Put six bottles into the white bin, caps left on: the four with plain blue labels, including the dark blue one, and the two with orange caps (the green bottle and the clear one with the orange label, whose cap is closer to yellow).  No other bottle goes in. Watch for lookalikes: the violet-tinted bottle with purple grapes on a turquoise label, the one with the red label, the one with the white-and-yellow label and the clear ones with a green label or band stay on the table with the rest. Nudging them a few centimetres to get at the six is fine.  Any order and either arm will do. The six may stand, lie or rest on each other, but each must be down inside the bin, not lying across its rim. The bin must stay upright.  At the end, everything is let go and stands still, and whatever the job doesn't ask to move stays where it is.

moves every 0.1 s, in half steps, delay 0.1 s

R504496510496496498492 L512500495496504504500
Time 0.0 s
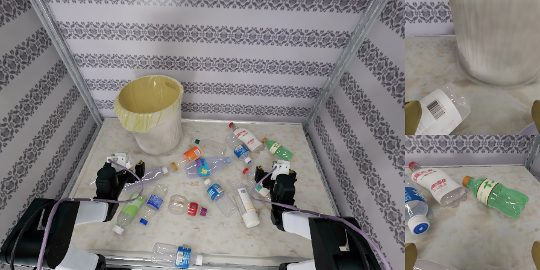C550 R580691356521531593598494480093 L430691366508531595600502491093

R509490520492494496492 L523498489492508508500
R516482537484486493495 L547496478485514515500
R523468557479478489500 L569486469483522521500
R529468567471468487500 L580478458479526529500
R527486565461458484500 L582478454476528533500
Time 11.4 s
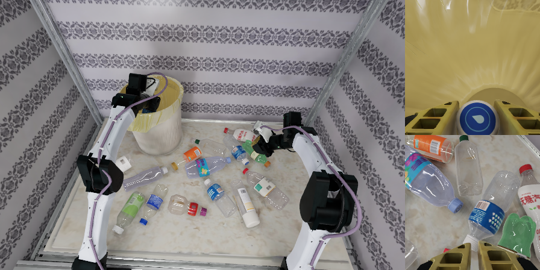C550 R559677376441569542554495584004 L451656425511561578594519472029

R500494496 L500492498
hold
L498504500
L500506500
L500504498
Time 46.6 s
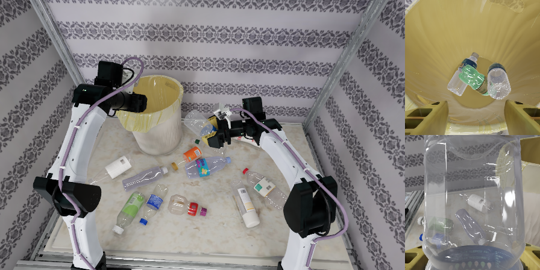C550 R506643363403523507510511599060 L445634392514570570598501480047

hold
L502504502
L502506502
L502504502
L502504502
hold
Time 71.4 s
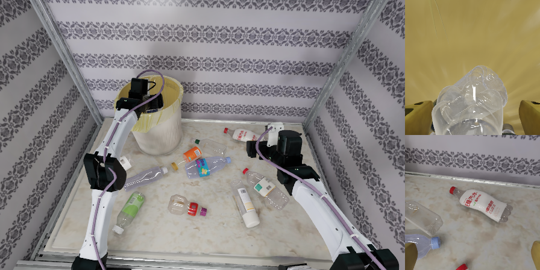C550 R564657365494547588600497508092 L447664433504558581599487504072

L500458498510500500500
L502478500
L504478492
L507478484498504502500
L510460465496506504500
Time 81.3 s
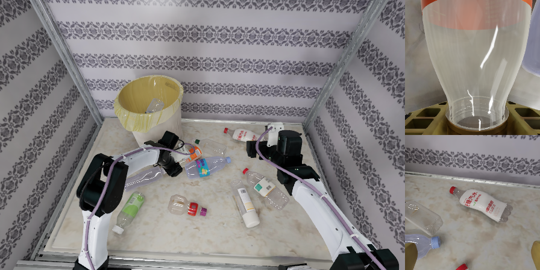C550 R564657365494547588600497508092 L474716370520595526560509420037

L502496506502500500470
L502496504502500500470
L500496502
L500496502
L500476498
L498456496
L498424492502498498490
L498392492502496496490
L512348493505488484490
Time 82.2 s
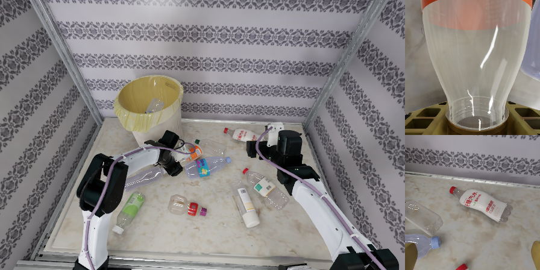C550 R564657365494547588600497508092 L475713370520595525560509420037

L528314497507480472490
L548294496506470456490
L562290493501462444490
L570296489495456436490
L572300488491452430490
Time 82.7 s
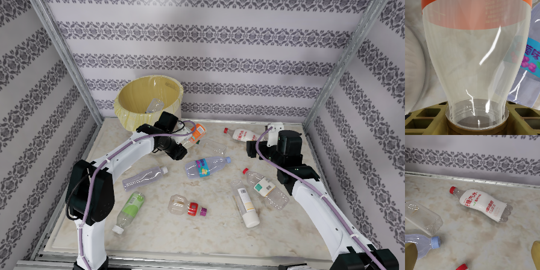C550 R564657365494547588600497508092 L485681375536586537573499431037

L562298495486448425490
L554292499484444419490
L529292515480436413490
L509300526475432409490
L476328541469428407490
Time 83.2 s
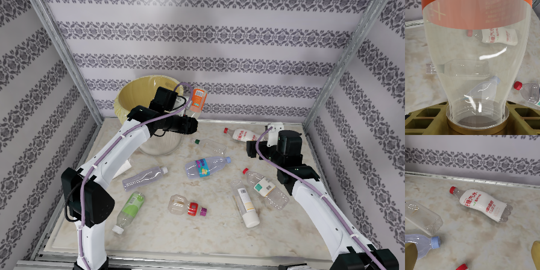C550 R564657365494547588600497508092 L498644381557564551582460459037

L451358557463426408490
L422396576457424410490
L412416588457424410490
L408434589457424410490
L406440587459426410490
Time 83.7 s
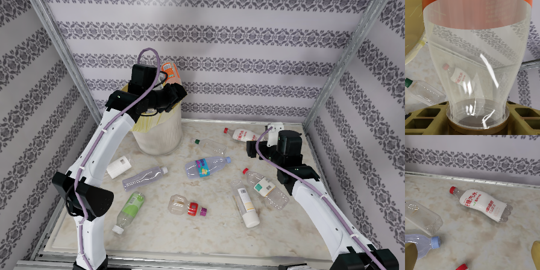C550 R564657365494547588600497508092 L488624393558548566561421503037

L402450583463424410490
L396460581464422412490
L394492579460422414490
L394516583460420416490
L416566576457432436490
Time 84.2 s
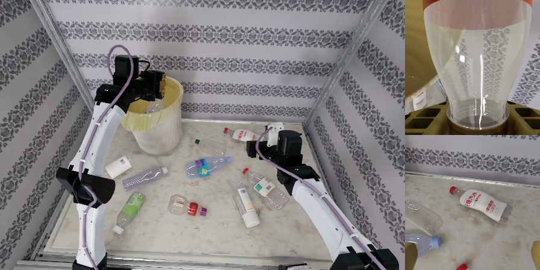C550 R564657365494547588600497508092 L471620409546541579506410543037

L436594575460444454490
L461600560469462474490
L472602543473476487490
L475588527478484495490
L477578525482488499490
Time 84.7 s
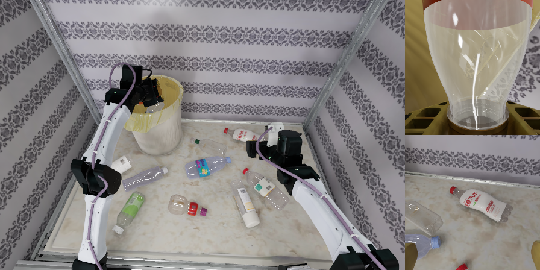C550 R564657365494547588600497508092 L464641421536551578474425561037

L477580525482488503490
L477578523484490503490
L475546513488490503490
L474514503494490502490
L474500501498490502490
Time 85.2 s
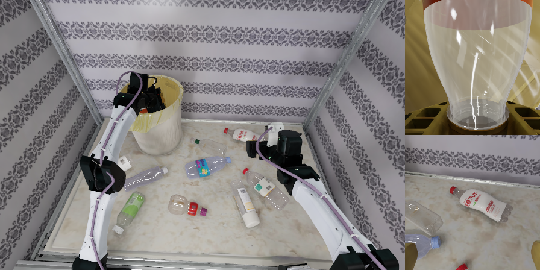C550 R564657365494547588600497508092 L464653425535558574474430567037

L474496501498490502490
L474496501498492500490
L476492501500492500490
L478498503500492500521
L482500501500494500521
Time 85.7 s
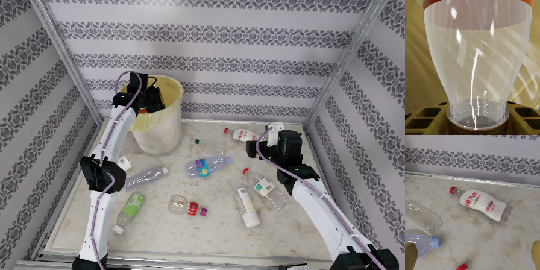C550 R564657365494547588600497508092 L463654425533558574473431567038

L490492500502496500518
L498474498506500500500
L502460500510500498500
L504460500510502498500
L500452502516504505500
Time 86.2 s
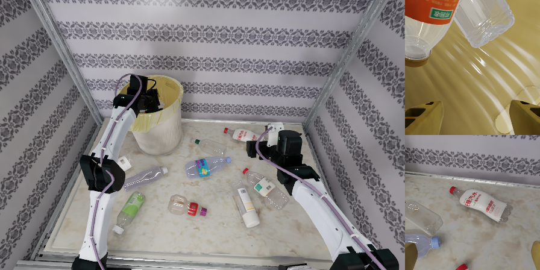C550 R564657365494547588600497508092 L461658425531562572472433569056

L496444506523508513500
L491436510531516526500
L487436515536520538500
L483436515541526550536
L481430511543528558536
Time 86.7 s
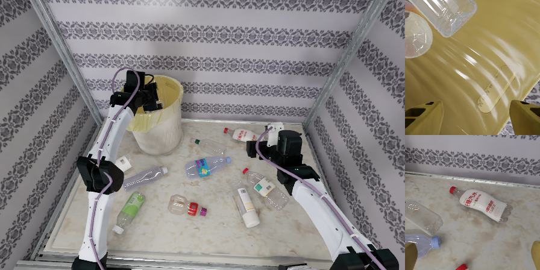C550 R564657365494547588600497508092 L460647427530553580486420558073

L480424501544530570519
L479414489544532578500
L483406475542534584500
L482406463538536586500
L484418451530536589500
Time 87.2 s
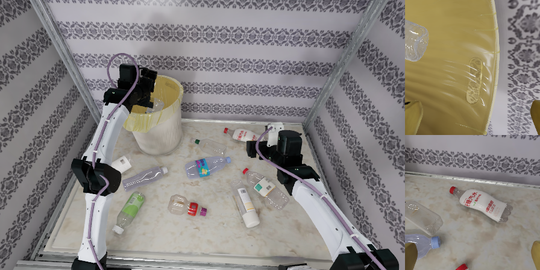C550 R564657365494547588600497508092 L457636425526545585527412539091

L483436439523536593500
L480462427511534596500
L480486419501534598500
L480518415489534601500
L480544413481534601500
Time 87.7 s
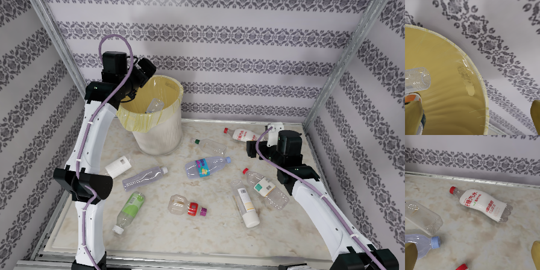C550 R564657365494547588600497508092 L451616411520541589577437512091

L478566415473532599500
L480574415469534596500
L486566429472530581500
L489564438473526567500
L494558460476518547500
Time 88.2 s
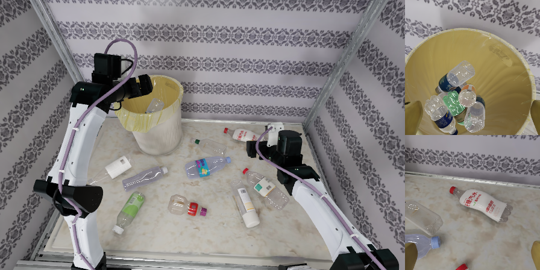C550 R564657365494547588600497508092 L446621396508556583598482502091

L501550478482512531500
L505546490483508519500
L508544492485506513500
L510542492484506509500
L510540494486506509500
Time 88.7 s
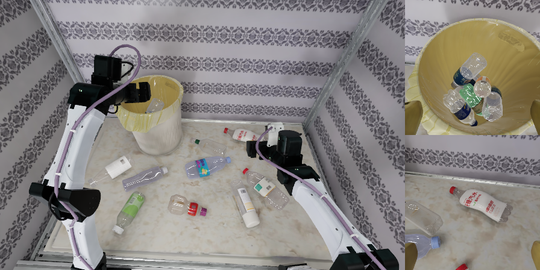C550 R564657365494547588600497508092 L444623394505559581600493499091

L510536494486504507500
L506528498490502504500
L502516500
L500510504
L500508506
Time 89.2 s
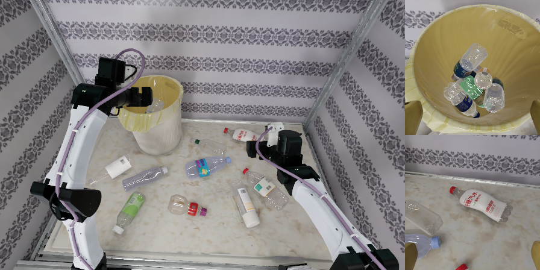C550 R564657365494547588600497508092 L446626392505563578600496497091

L500508506
L500508506
L500506506
L500506506
L500506506
L500506506
L500506506
L500502504
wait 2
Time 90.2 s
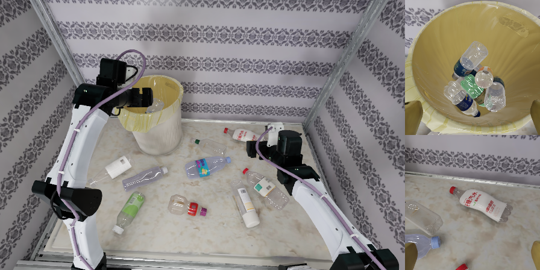C550 R564657365494547588600497508092 L446627392505564577600496497091

hold
hold
hold
hold
hold
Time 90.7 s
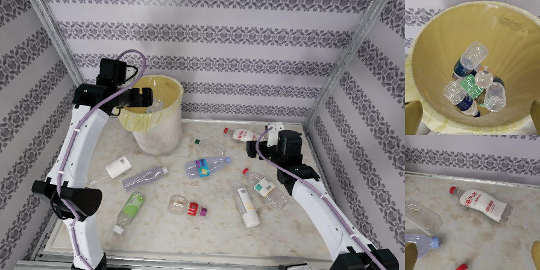C550 R564657365494547588600497508092 L446627392505564577600496497091

hold
hold
hold
hold
hold
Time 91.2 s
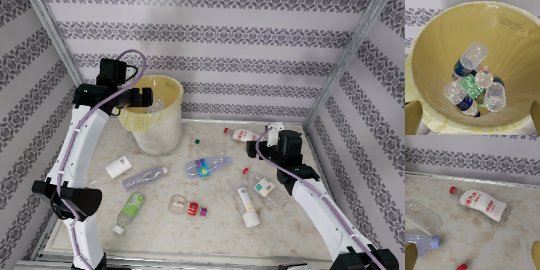C550 R564657365494547588600497508092 L446627392505564577600496497091

done
